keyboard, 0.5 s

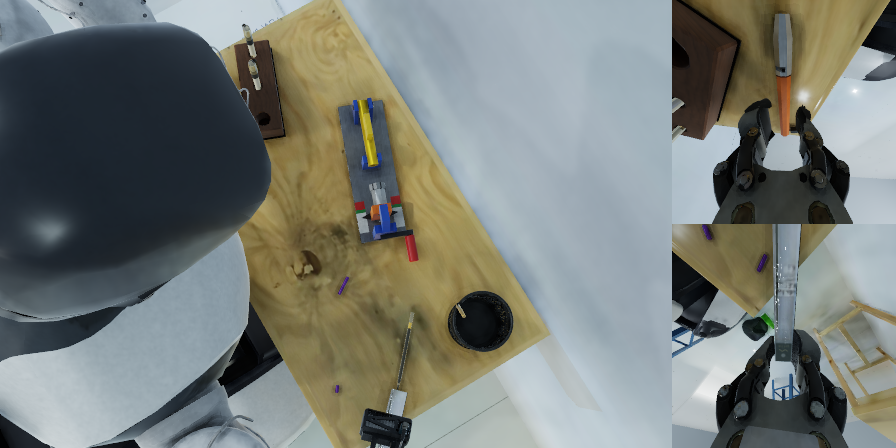R 63 1293 -181, 4 99 15, 97 0 -22, 23. L -229 1316 381, 0 100 0, -72 0 -70, 31. Camera 1359, 0 99 16, 100 0 0

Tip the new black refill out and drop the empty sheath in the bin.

R> a8 r11 s35 x23
